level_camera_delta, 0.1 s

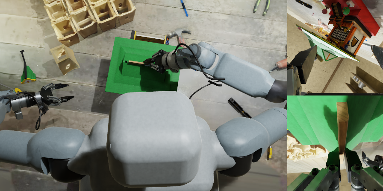R 0 1240 346, -69 71 11, -16 0 -99, 8. L -324 1330 247, 89 38 27, -44 51 74, 79. Camera 1544, 0 99 17, 100 0 0

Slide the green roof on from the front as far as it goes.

R501500507500500500492 L500500500500500500501
